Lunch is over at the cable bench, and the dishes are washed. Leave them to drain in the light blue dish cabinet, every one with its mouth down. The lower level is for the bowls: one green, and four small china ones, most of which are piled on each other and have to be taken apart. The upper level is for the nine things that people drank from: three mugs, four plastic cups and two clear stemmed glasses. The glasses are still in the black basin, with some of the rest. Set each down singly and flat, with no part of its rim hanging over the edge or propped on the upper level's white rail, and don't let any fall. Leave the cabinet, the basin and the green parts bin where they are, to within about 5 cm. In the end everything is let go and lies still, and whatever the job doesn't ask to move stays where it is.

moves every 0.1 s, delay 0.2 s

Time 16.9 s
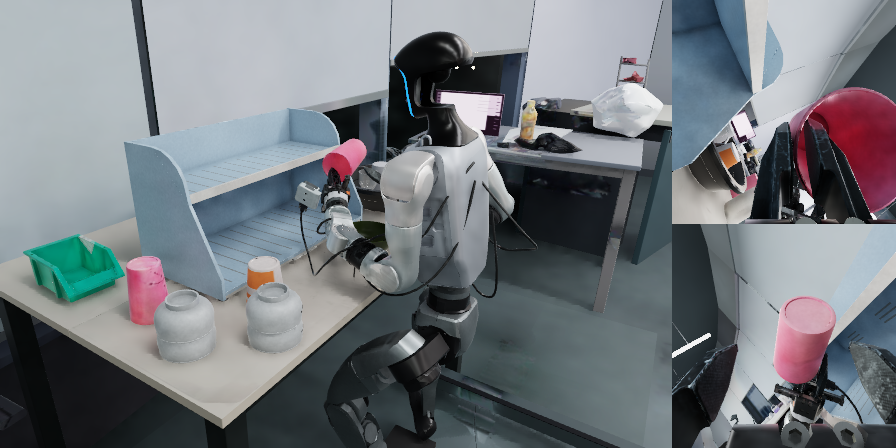C522 R523577552418444485444570544084e596600532 L498581542491457590528412460008e528611465

L501497500
hold
hold
hold
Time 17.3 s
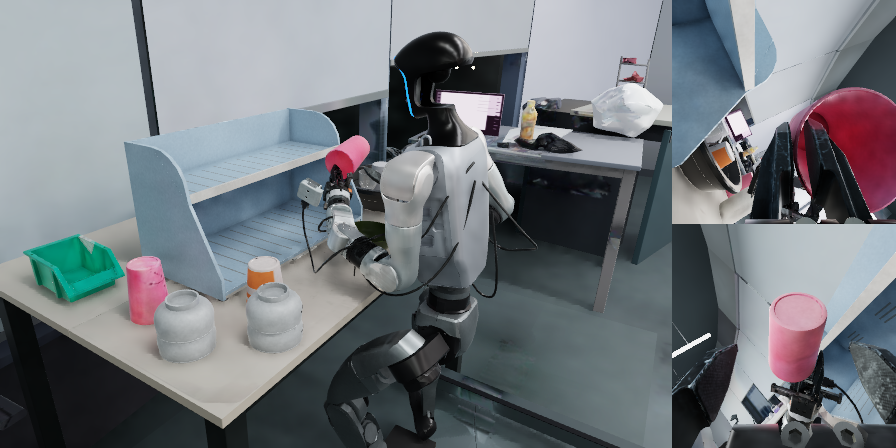C522 R523577552418444485444570544084e595601532 L499579542492454589528414458008e528611466

hold
R492498498
R484496496
R479494494501499499500
R479493492
R480493492
R482492493501499499500
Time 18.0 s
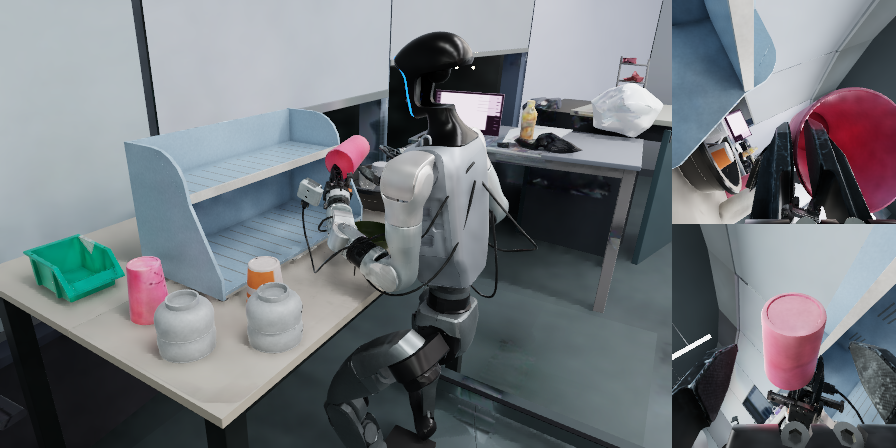C522 R517575551418445485444571543084e591602533 L499579542492454589528414458008e528611466

R482491493
R483490493
R485490494
R487490494
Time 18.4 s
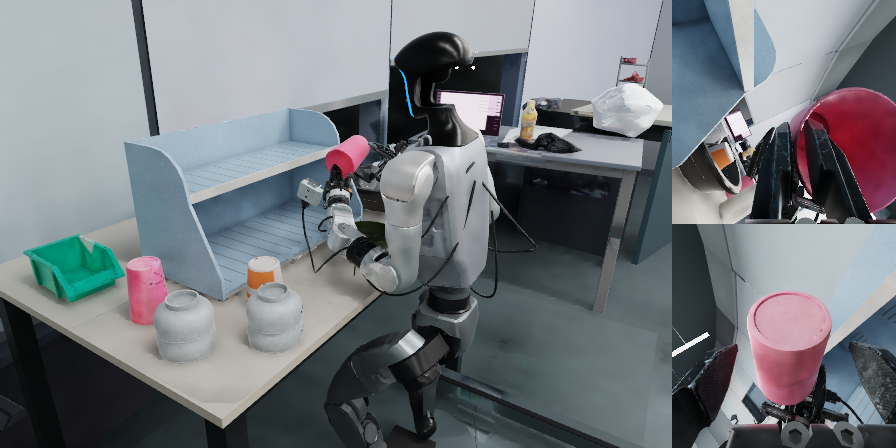C522 R512573549418446484445571544084e588604535 L499579542492454589528414458008e528611466

R489492495
R492493496
R495495497501500500463
R498496497501500501463
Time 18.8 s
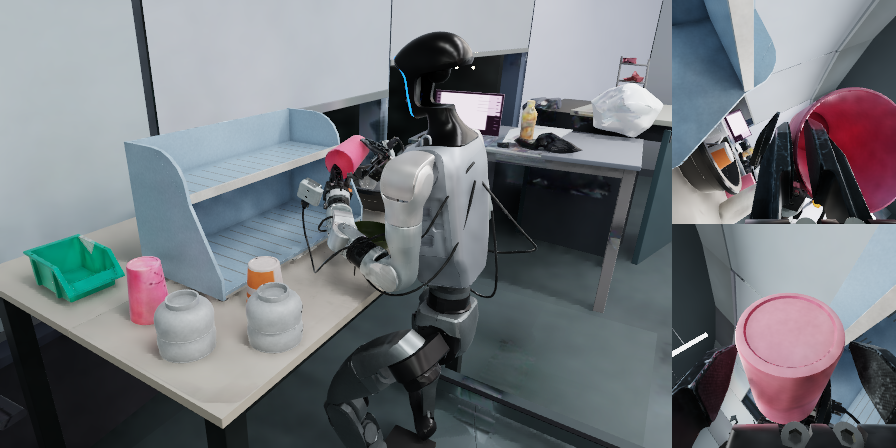C522 R507570548417446484445571544084e584605536 L499579542492454589528414458008e528611466

R499497498501499501477
R499498498501500500484
R499498498501500500484
R499498499500500500484
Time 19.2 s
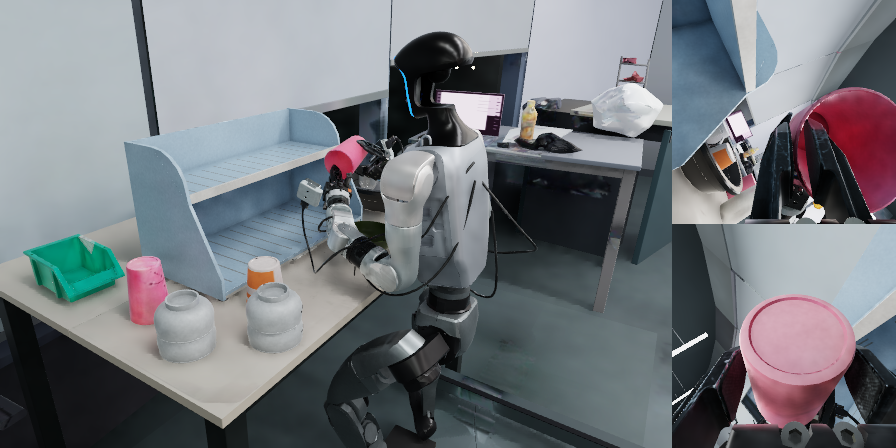C522 R507570548417446484445571544064e583605536 L499579542492455589528413458008e528611466

hold
hold
hold
hold
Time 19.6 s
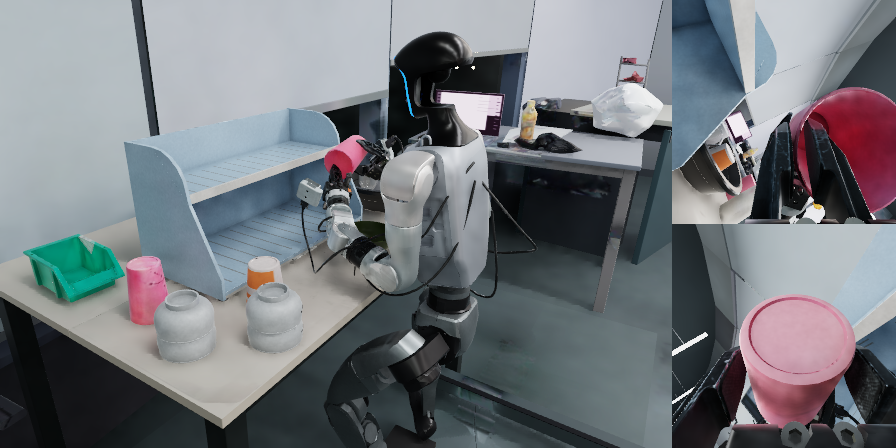C522 R506569548417446484445571544064e583605536 L499579542491454589528414458008e528611466

L501500500500501500529
L501500500500501500529
L499500500500500499521
L497500499
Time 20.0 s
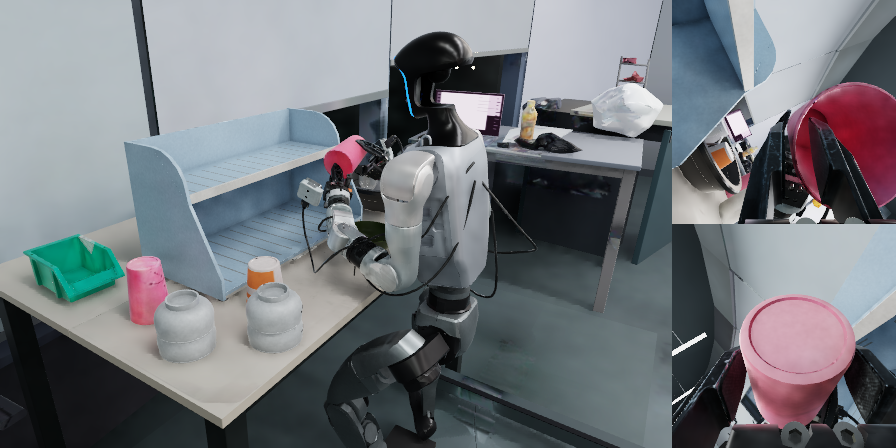C522 R506569548417447484445572544064e583605536 L500579542494454589528414458033e528611466

L497500499
L498501499
hold
L497504493
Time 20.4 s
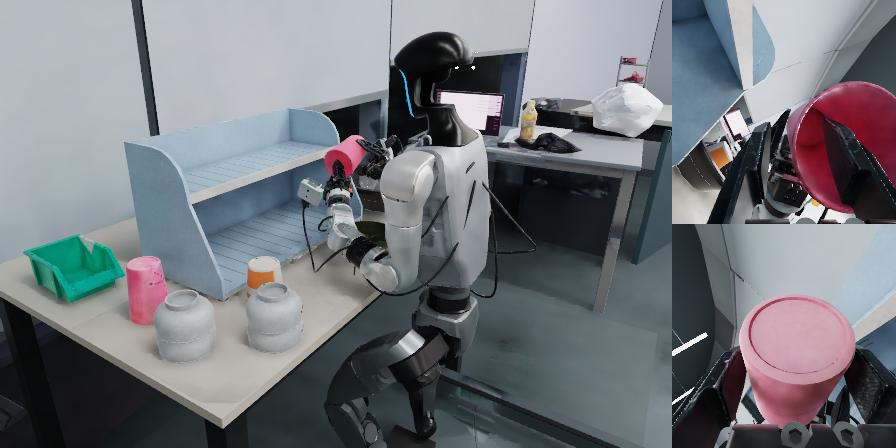C522 R506569547417446484445571544064e583605536 L500579542493454589527414457036e528611466

L495506486
L494507478
L492507472
R492493504503501498490 L491508471
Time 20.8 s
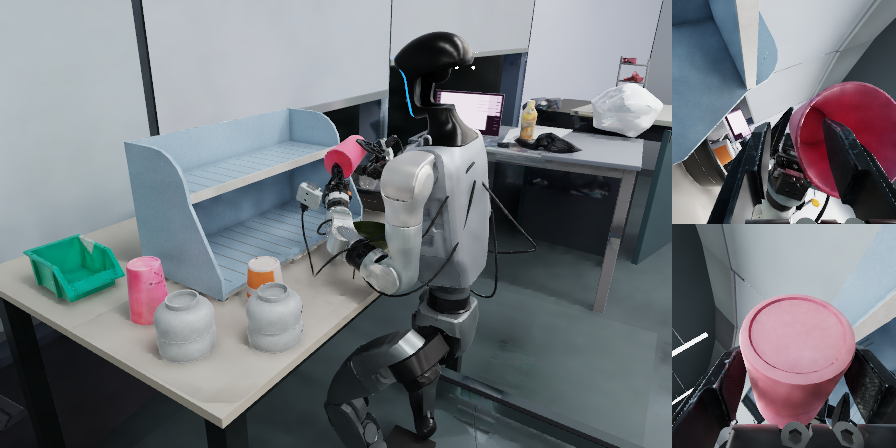C522 R506569547417446484445571544064e583605536 L499580539493455589527413458036e528611463

R484485508506503496490 L491507471
R477479512509505493490 L494504482
R474478514509506491490 L496501491
R478482512507506492490 L498500497
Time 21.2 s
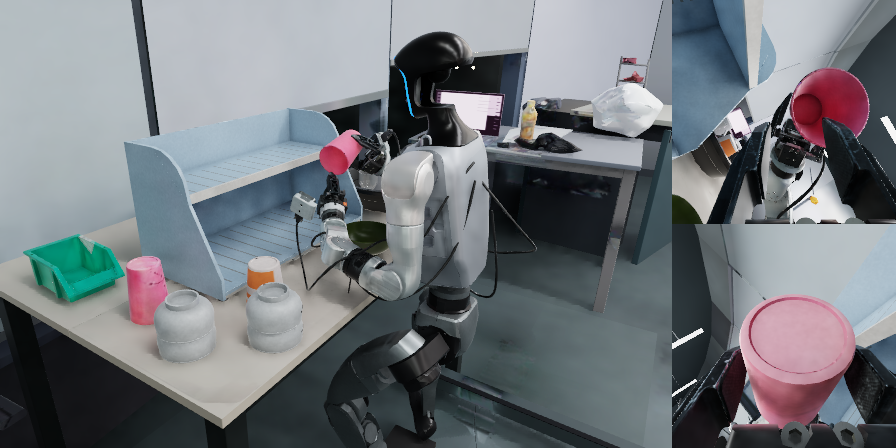C522 R503565549416449482447570548064e580604540 L497583530493455589527413458036e528610456

R477484515507506491490 L498501498
R473485519509508489490 L498501499
R475485518509507490490 L499501499
R474489519509508488490
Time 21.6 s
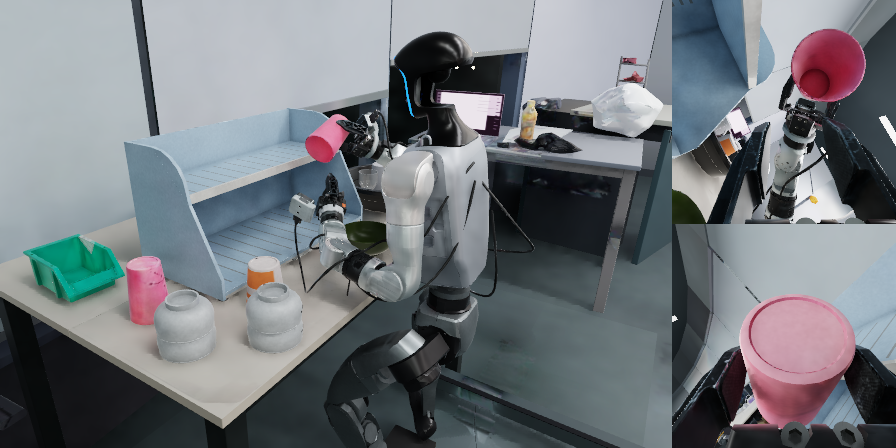C522 R493556553410460482458567561064e570599552 L496583529493454588527414457036e528610455

R471489521510508486490e471475522
R479493517507507490490e477483513
R479497519508507489490
R476496523511510487490
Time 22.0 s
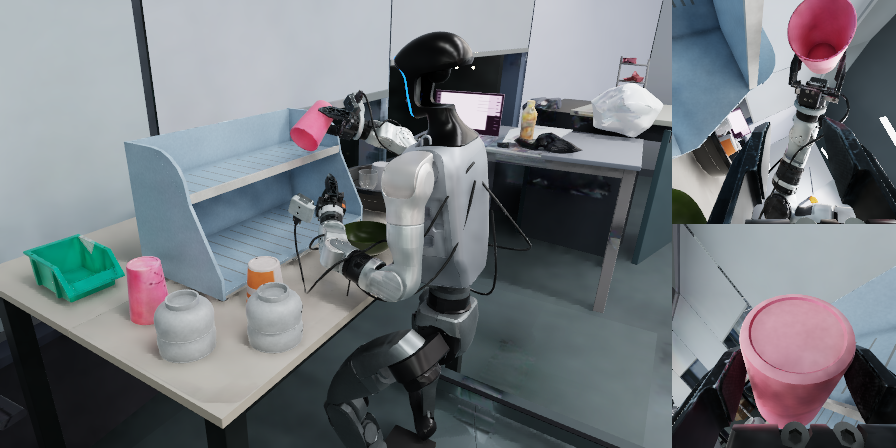C522 R484551556405473483470563572064e562591560 L496583529493454589527414457036e528610455

R472494525514511485490 Le503501505
R473500526513511484490 Le504501505
R475505527513511483490
R477506528513511483490 L500503501
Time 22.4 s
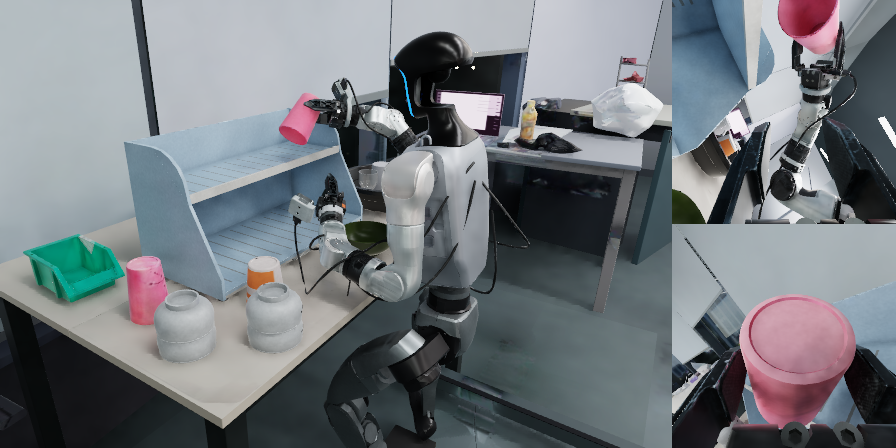C522 R475548562401490488484554583064e555581565 L496583528492453588526414456036e528610455

R480509528514511483490
R481510529514511484490
R483510529514511484490
R484509529514511485490
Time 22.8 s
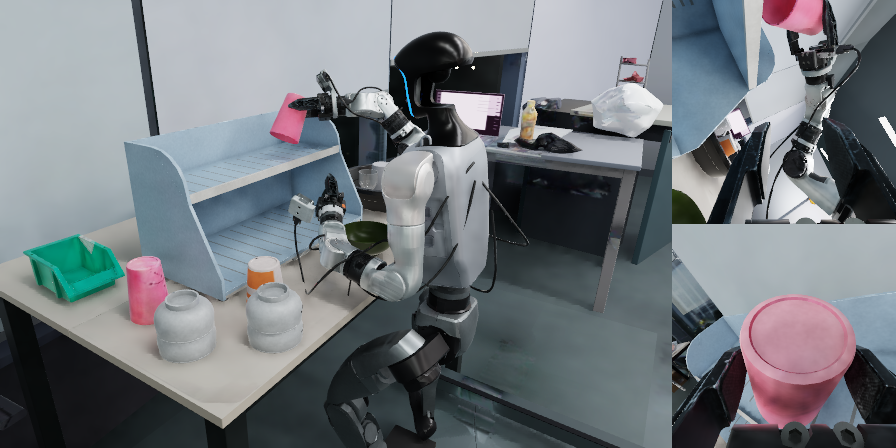C522 R468550567400507496500542591064e549571567 L496583528493454588527414457036e529610456

R485509530515512485490
R485509531515512485490
R486509530514511485490
R488509530513511486490
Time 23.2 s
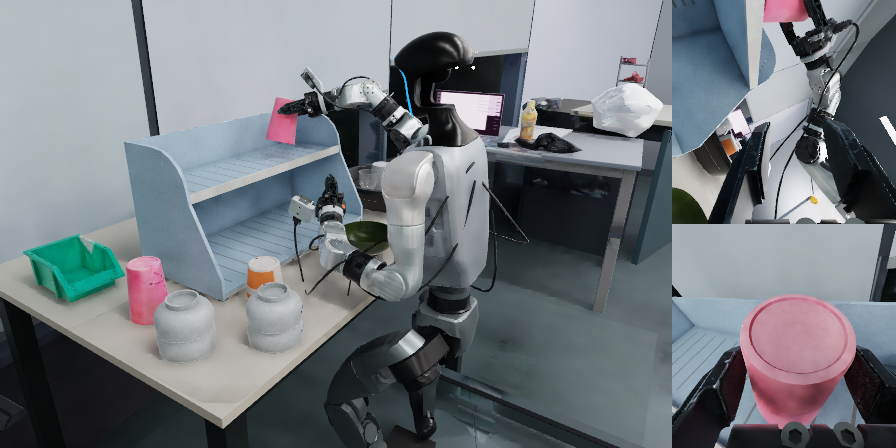C522 R461554575404526510516521596064e543560565 L496584528493454589527414458036e529610456

R493506525510509490490
R496506521508508493490
R497503517507506495490
R497500513506505497490
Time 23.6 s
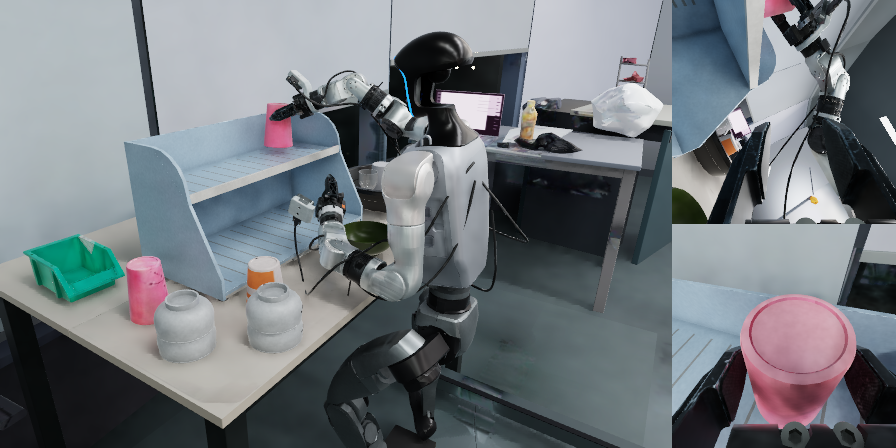C522 R458559582410538522526506596064e538553562 L496584529493454589527414457036e529610456

R498497512505504498490
R499497509504503500490
R500497507503503501490
R501498505503502502490
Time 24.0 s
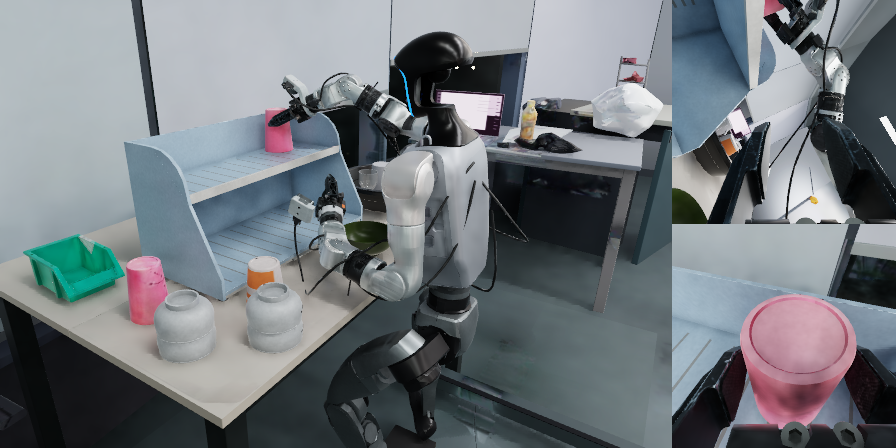C522 R456562584413542525528501596064e536552560 L496584529493454589527414457036e529611456

R502501505502502501490
R502501505 Le503501504
R502501506 Le503501505
R502500506
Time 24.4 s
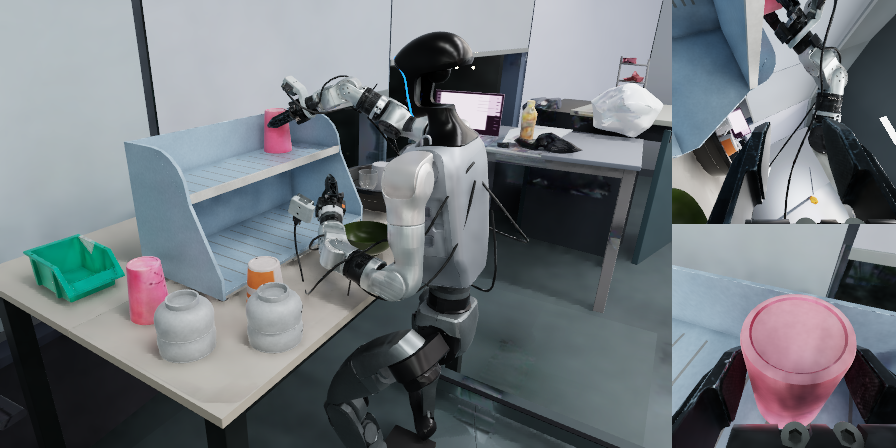C522 R456562584412539526528499596064e536553561 L496583529493454588527414457036e529611456

R503500505
R503501506
R503500505
R502500505
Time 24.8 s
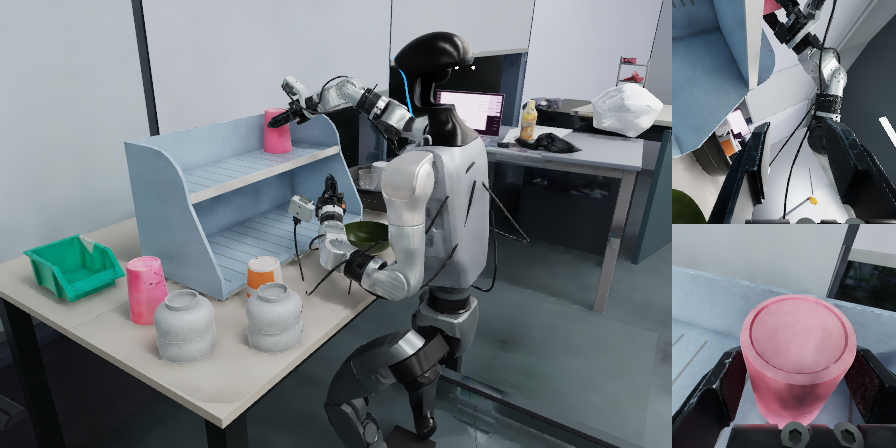C522 R456562584412539526528499596064e536553561 L496583529493454588527414457036e529611457

R502500504
R502500503
R501500502
R501500502
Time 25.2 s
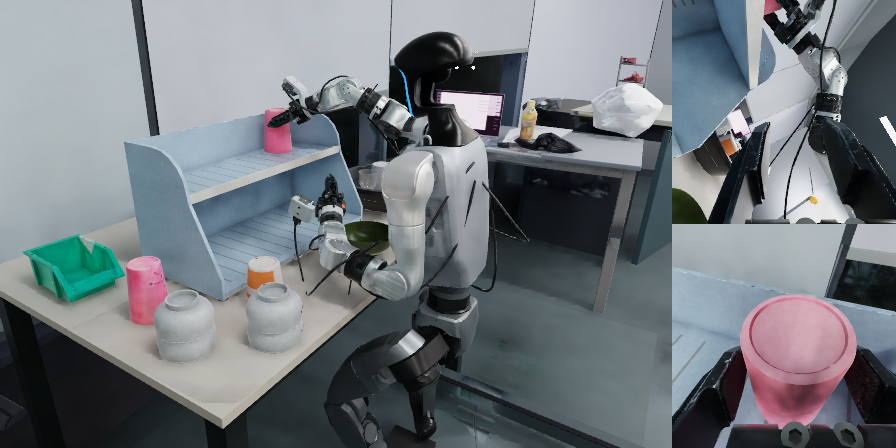C522 R456562585412539527529500596064e536553561 L496584529493454589527414457036e529611457

hold
hold
hold
R500500501500500500521
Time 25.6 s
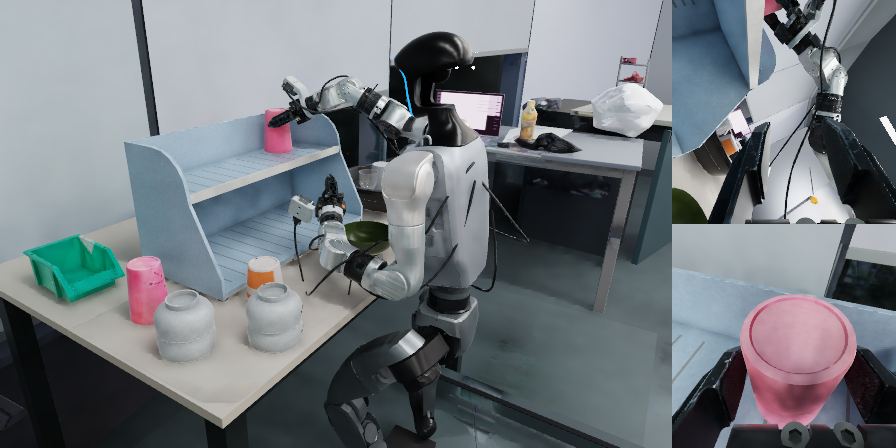C522 R456562585412540527530500595064e536553561 L496584529493454589527414457036e529611457

R500500500500500500521
R499498499500500501515
R497494497501499503500
R497494497500499503500
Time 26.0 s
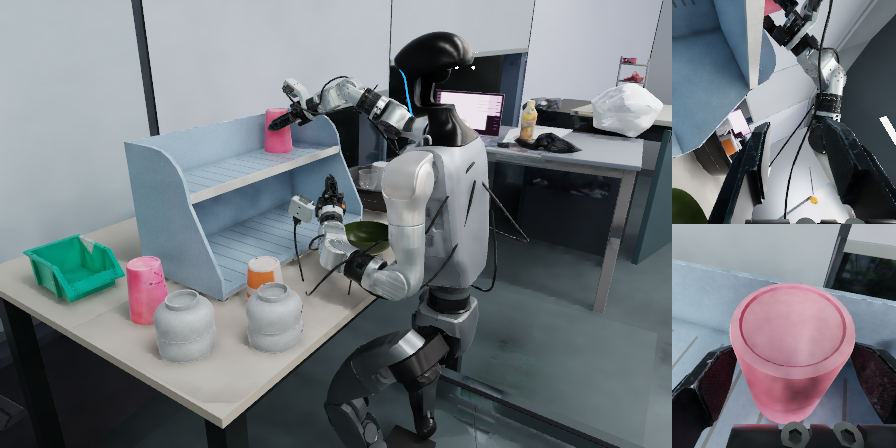C522 R457564586414542528531499595082e536553561 L496584529493454589527414457036e529611457

R498495497
R499497499
R507492496
R514487494
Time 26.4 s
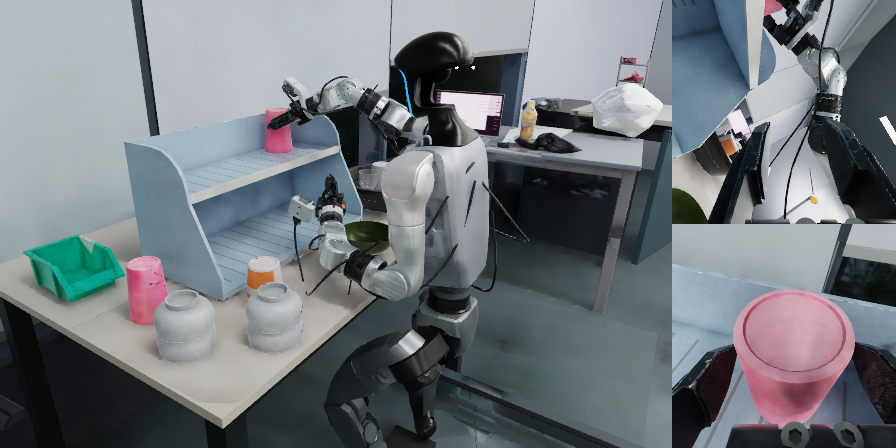C522 R457563586413540529531499595083e537554561 L496584529493454589527414457036e529611457

R523480489
R528477486
R535483490
R538491493500499500500
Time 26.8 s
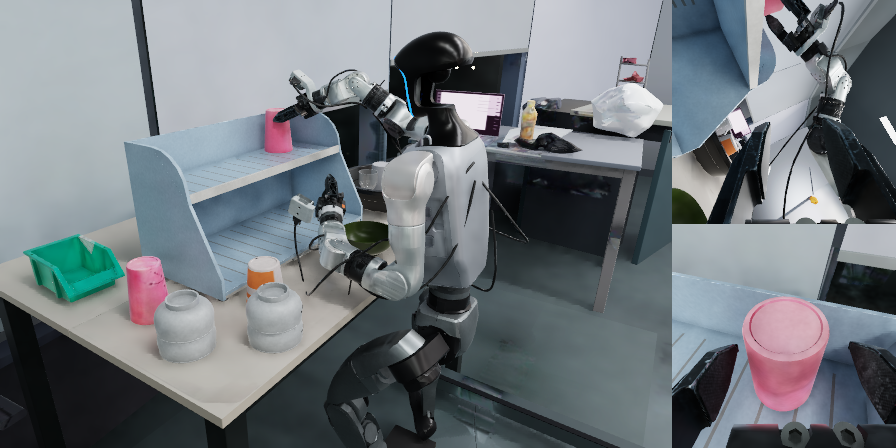C522 R464555585413539530532499595083e542554564 L496584529493454589527414457036e529611457

R534496496
R533498497500499502500
R536501501
R539503504500500502500
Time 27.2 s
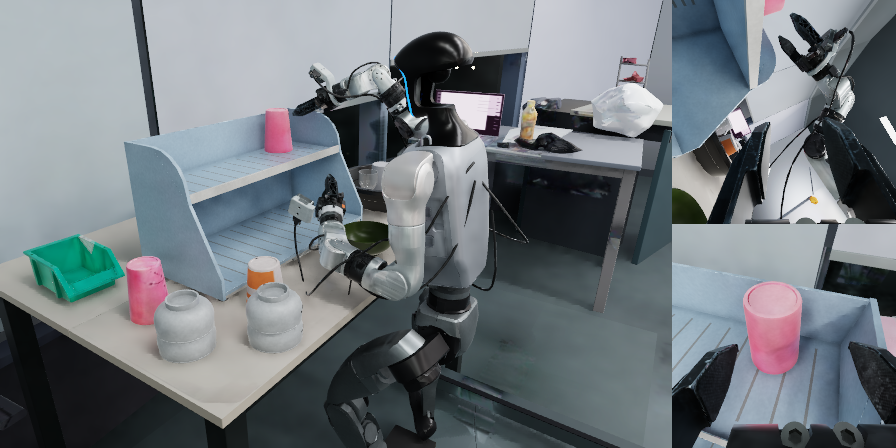C522 R475554585413539531533498594083e549556568 L496584529493454589527414457036e530611457

R525499500
R525501500500499503500e529504503
R530505503499500502500e536506502
R532506505
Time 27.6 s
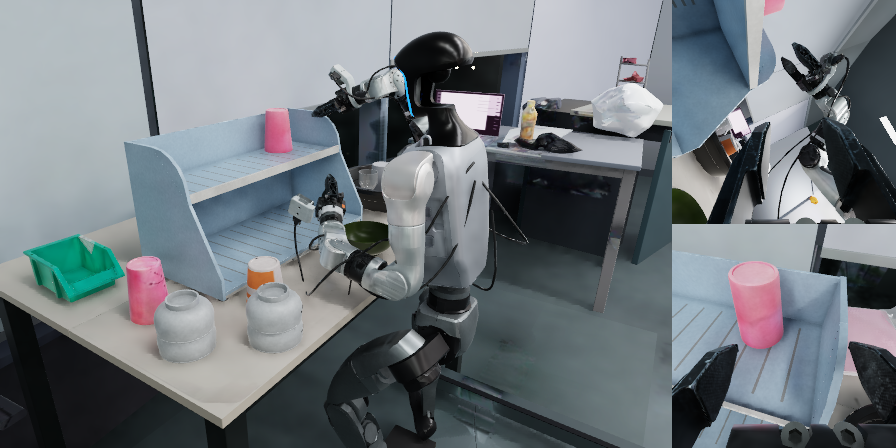C522 R488555587413537532534498594083e561560571 L496584529493454589527414457036e530611457

R530503501499500504500
R534505505499501504500
R530502504499501504500
R530498504500501504500
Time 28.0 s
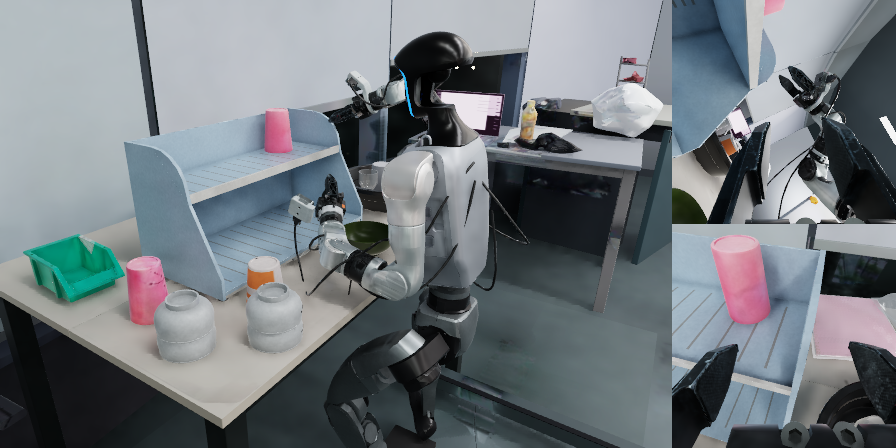C522 R501561590414539534536499593083e573563571 L496584529493454589527414457036e529611457

R534502506501502504500
R531505507501503502500
R532503510501504503500
R535507510501504502500
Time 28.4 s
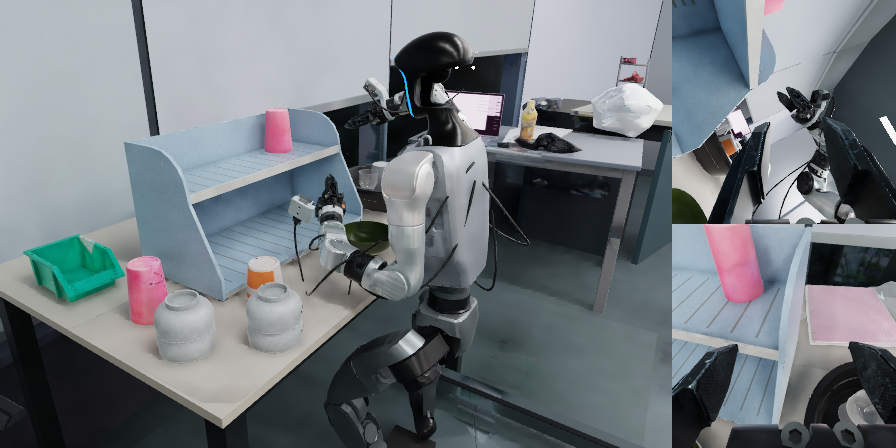C522 R511563590413536533536501593083e582568568 L496584529493454589527414457036e529611457

R534511510500504500500e526510486
R536509510501504500500e529508484
R536507509502503501500
R538506509502504503500
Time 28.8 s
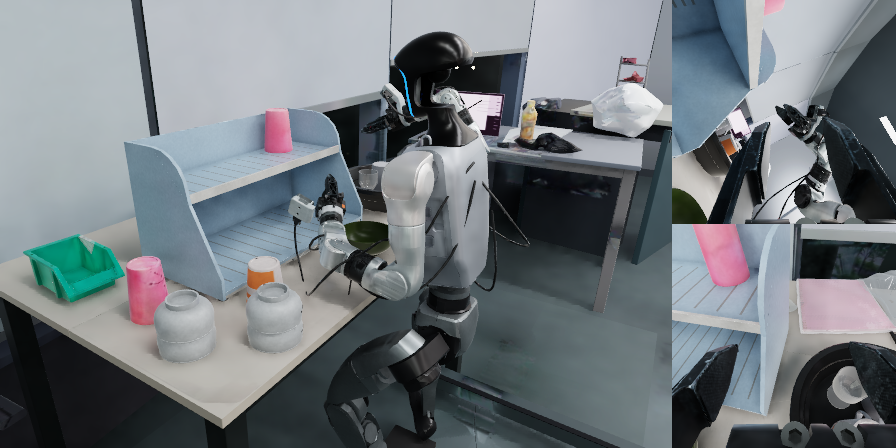C522 R522568593414537535539503592083e589574564 L496584529493454589527414457036e529611457

R540509510502505502500
R541511510502505501500
R542512510502504500500e527505472
R528506507502503500500e518501481
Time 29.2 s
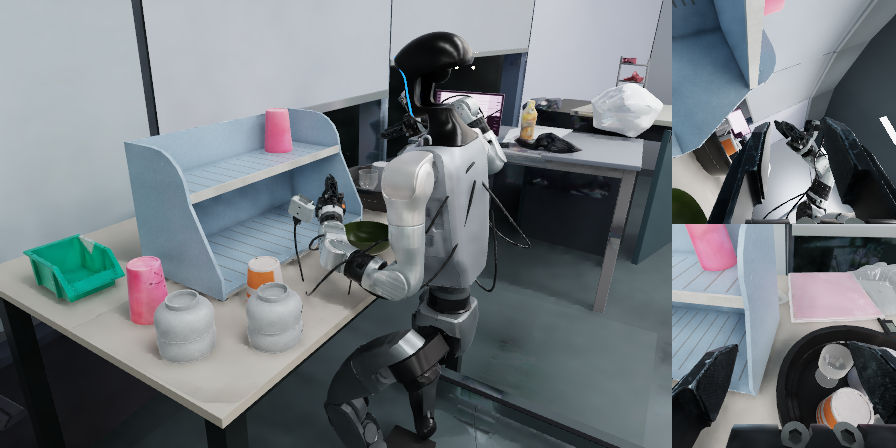C522 R535572595414534538542504591083e598578557 L496584529493454589527414457036e529611457

R528506506502503500500
R533510507501503500500
R543517508500505499500
R531510507501504499500
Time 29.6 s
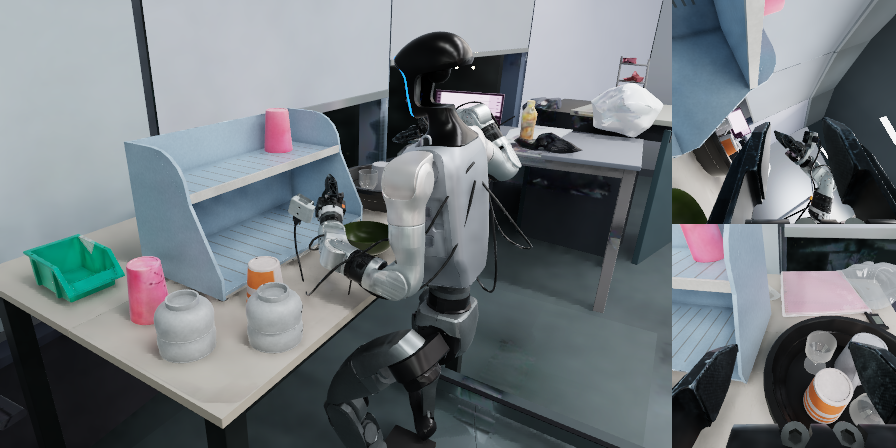C522 R543574596414532540543503590083e603580551 L496584529493454589527414457036e529611457

R531510506501504499500
R536512505500504499500
R545517506499505499500
R532511504500503499500
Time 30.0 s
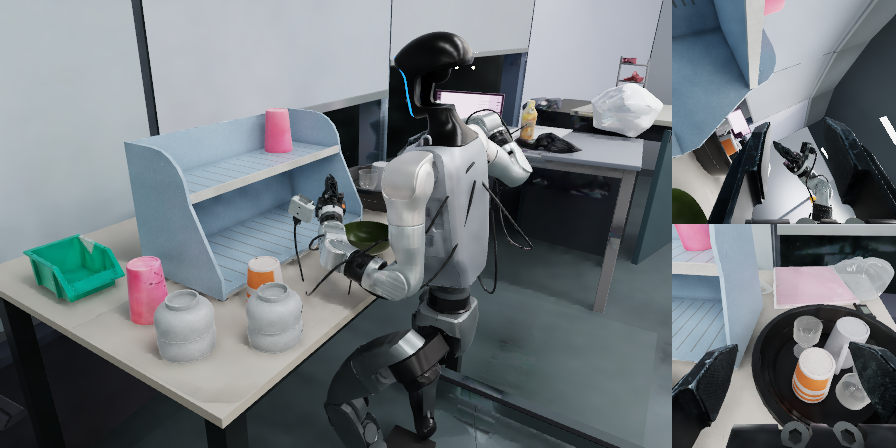C522 R553578598415531542545503589083e608581544 L496584529493454589527414457036e529611457

R533511503500503498500
R538514502500504498500
R546518502500505498500
R534512501500504498500
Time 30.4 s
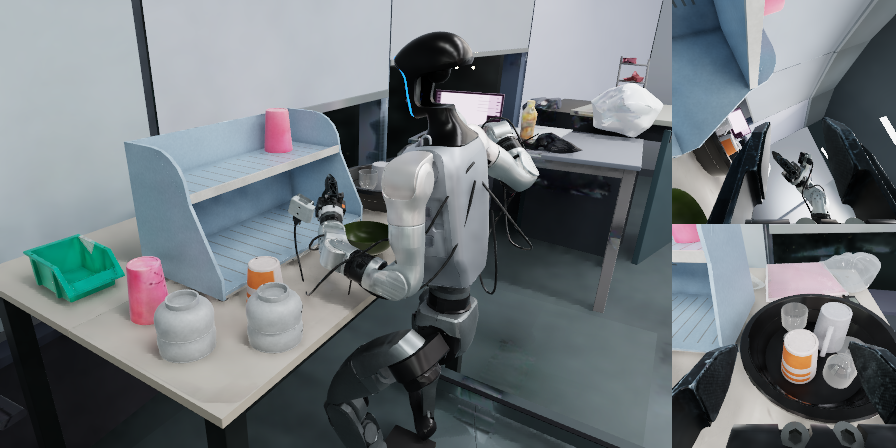C522 R565583599415529545548504588083e610583538 L496584529493454589527414457036e529611457

R534512500500504497500
R539513499499504498500
R545515499499505498500
R536512499500504498500
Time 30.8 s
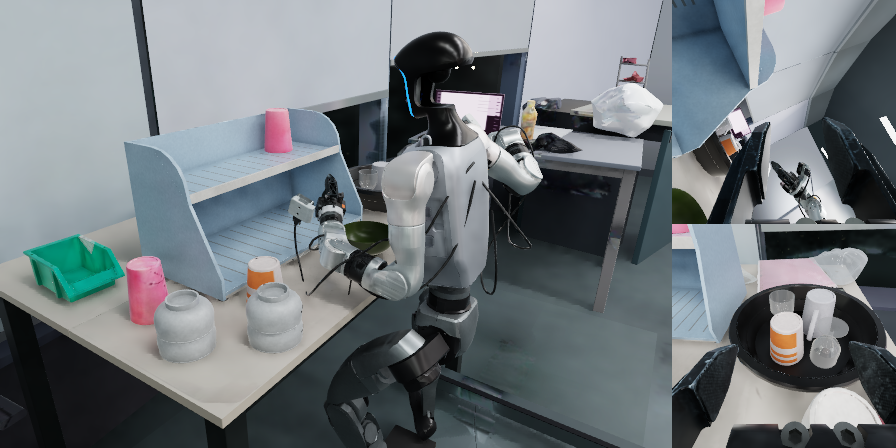C522 R576587600416528547550504587083e611583535 L496584529493454589527414457036e529611457

R532510498500504497500
R529509498499503497500
R528509498499503498500
R525507498499503498500
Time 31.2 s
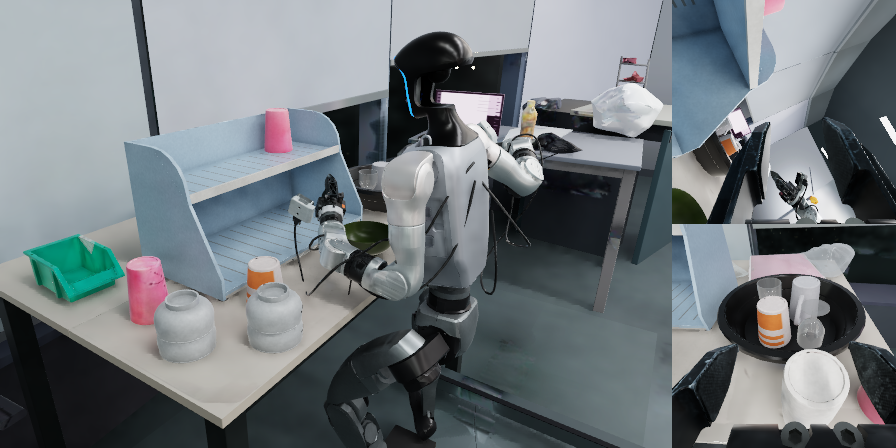C522 R585591600418527550552503585083e611583534 L496584529493454589527414457036e529611457

R521505498500503497500e507488497
R518503498499502497500e508487496
R512502498
R509503499
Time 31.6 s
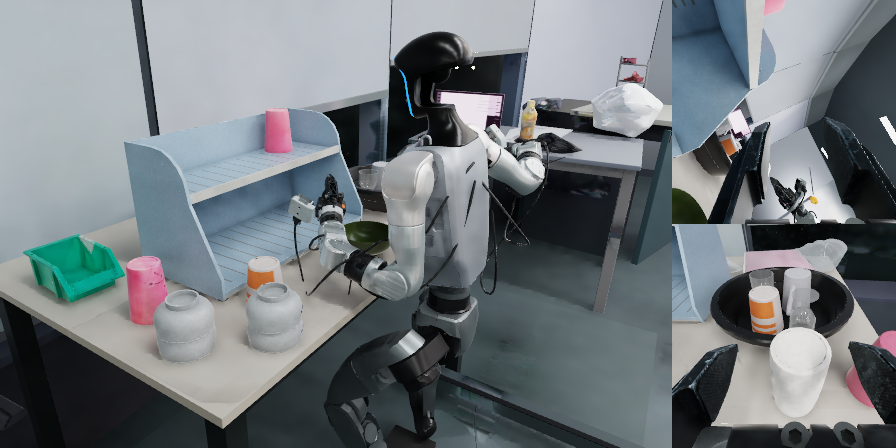C522 R591593600419528551554503584083e611583534 L496584529493454589527414457036e529611457

R509505499
R509506500499502498500
R510508500499502498500
R509506499499502497500
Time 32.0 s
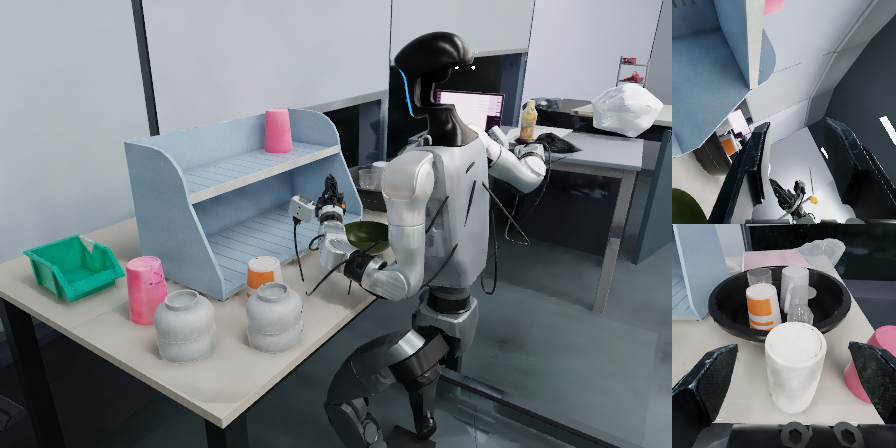C522 R592594601419526552554503584083e611582535 L496584529493454589527414457036e529611457

R509504498498502497500e505491497
R507502497498501497500e506490496
R507500498
R506499499
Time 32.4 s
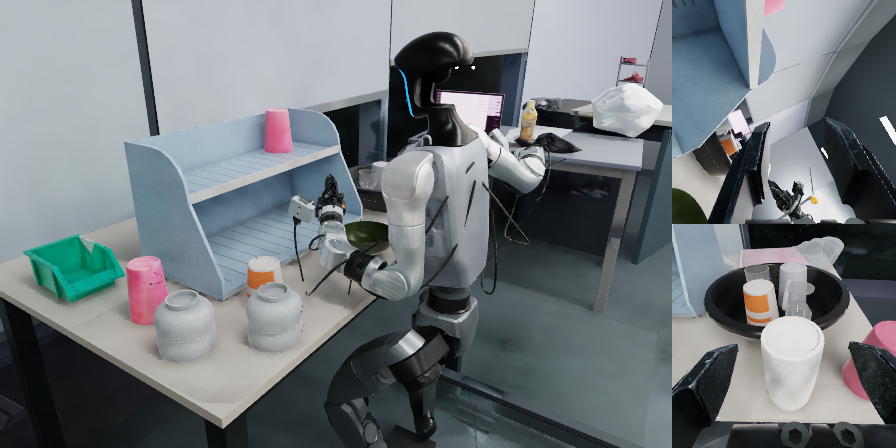C522 R593596601419527552554502584083e611582535 L496584529493454589527414457036e529611457

R507499498
R506499498
R503499499
hold
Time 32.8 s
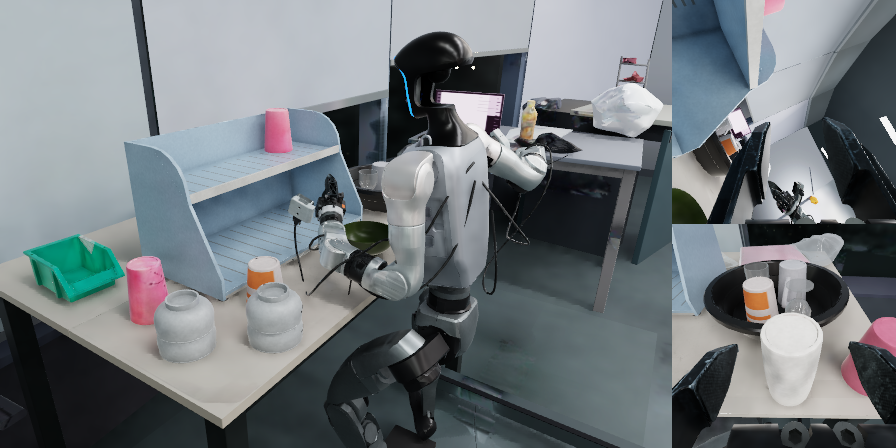C522 R594596600419528552555503584083e612580535 L496584529493454589527414457036e530611457

hold
hold
hold
hold
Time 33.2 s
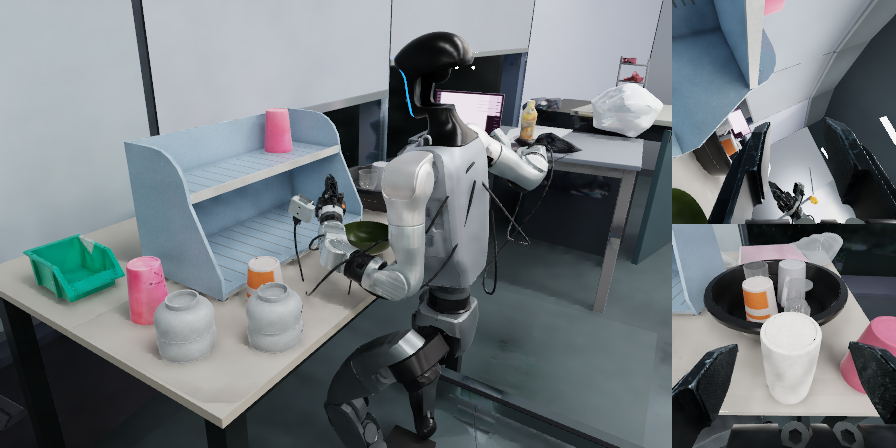C522 R594596600420529552555503583083e612581535 L496584529493454589527414457036e530611457

R495507504
R490513507
R485520510
R484523510
R484524510
R484523510
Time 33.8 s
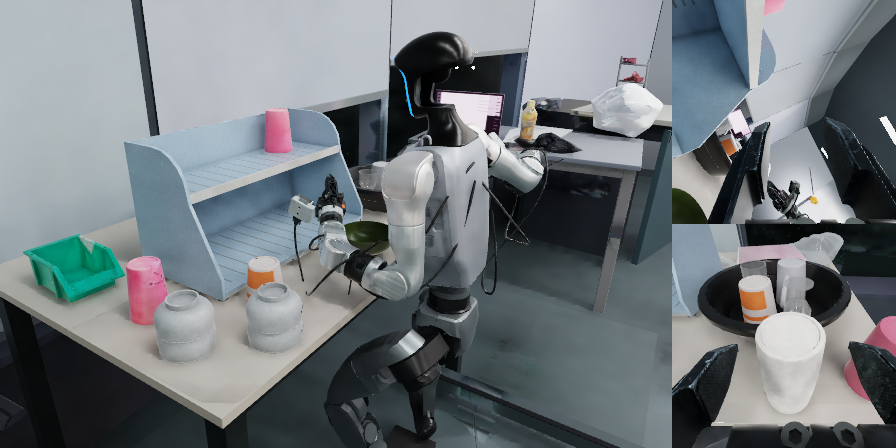C522 R590600603420527553556503583083e610583536 L496584529493454589527414457036e530611457

R487520507
R490516506
R492511504
R493509503
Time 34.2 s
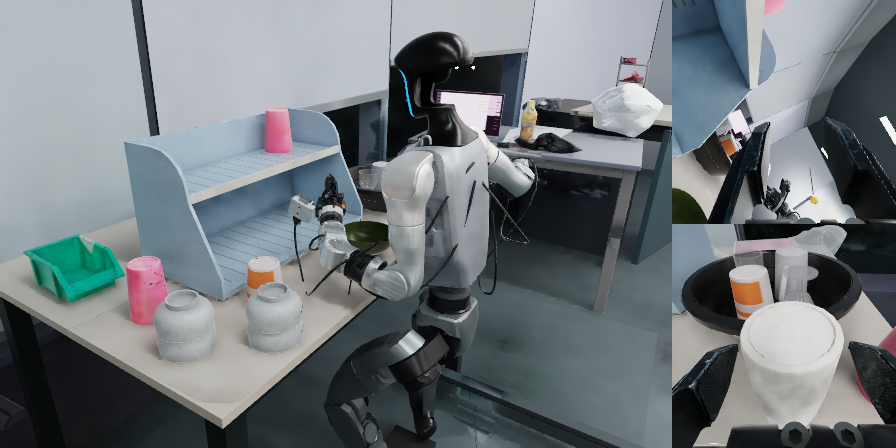C522 R585607606420528553556503583083e607586539 L496584529493454589527414457036e530611457

R495505501500499498464
R496504500500499499464
R497502500500499499478
R497502500500499499486
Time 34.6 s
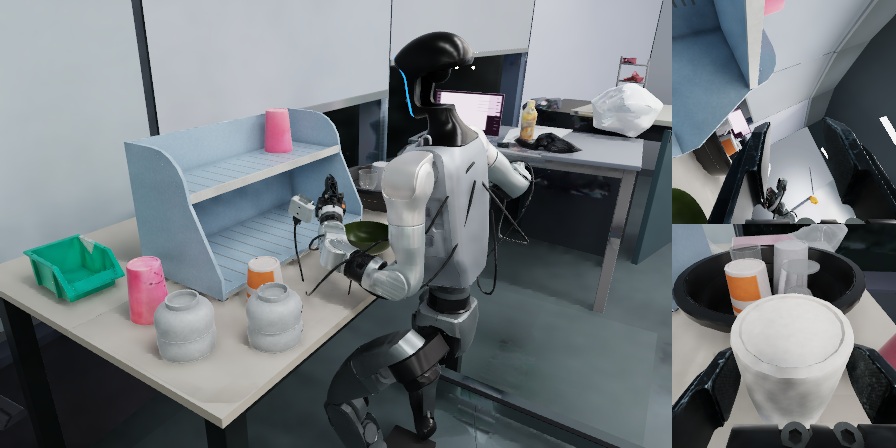C522 R584609607420529553556503583066e606587540 L496584529493454589527414457036e530611457

R497502500500499499486
R497502500500499499486
R497497500
R497492500
R498485499
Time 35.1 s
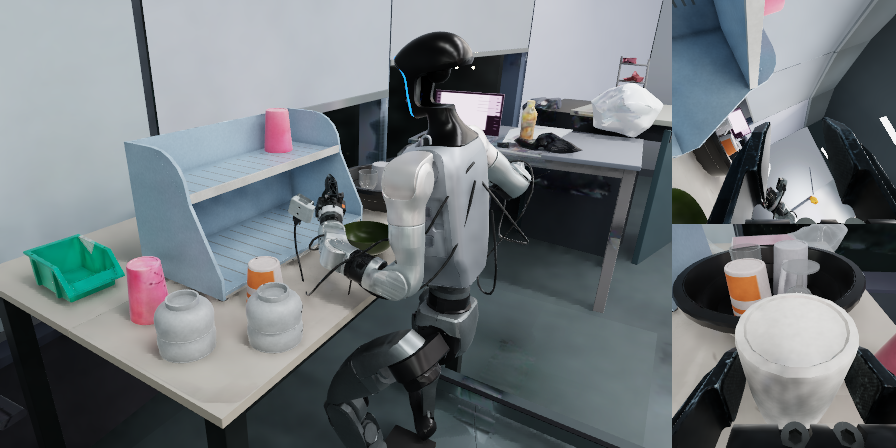C522 R584609607420529553556502583063e607587540 L496584529493454589527414457036e530611457

R499478500
R499470502e511484497
R499467502e511483497
R498477501
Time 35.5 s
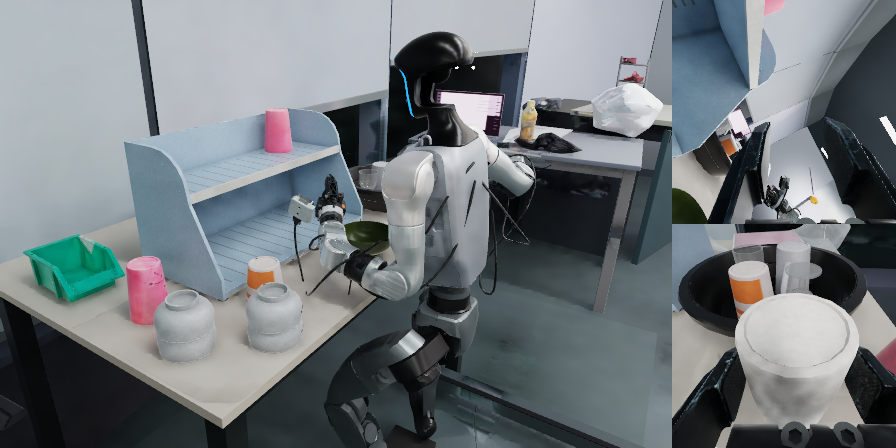C522 R584604607421532552556502583063e608584539 L496584529493454589527414457036e530611457

R498487501501500503490
R500492501
R501494501
R501494501
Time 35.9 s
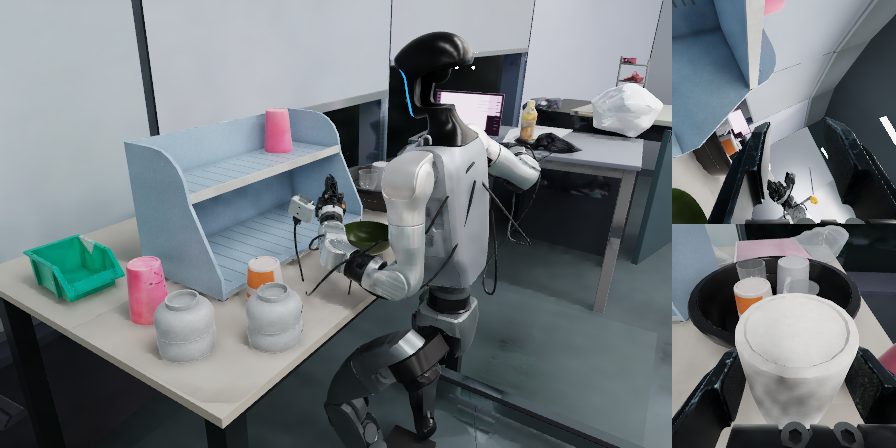C522 R584599607420531552555503583063e610581538 L496584529493454589527414457036e529611457

R501495501
R501496501
R501498500
hold
